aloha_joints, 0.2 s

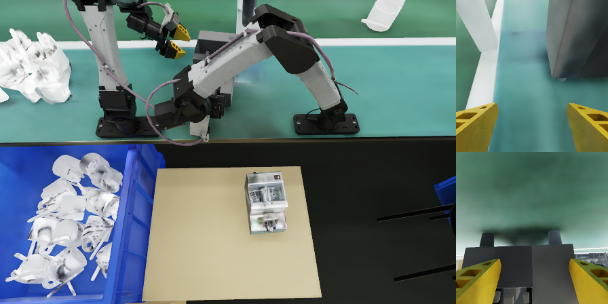R joints 97 127 91 -67 44 -68, 67 69 48, 71 -8 -70, 14 99 3, 70. L joints -2 120 70 -55 64 107, 312 150 61, -15 -89 -43, -99 16 0, 69. Camera -447 11 691, 46 -1 -89, -2 -100 0
[-0.040, 2.091, 1.224, -0.968, 1.111, 1.861, 0.73, 1.701, 2.218, 1.580, -1.172, 0.770, -1.187, 0.74]

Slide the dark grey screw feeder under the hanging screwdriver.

[-0.040, 2.091, 1.224, -0.968, 1.111, 1.861, 0.74, 1.608, 2.186, 1.520, -1.146, 0.889, -1.251, 0.75]
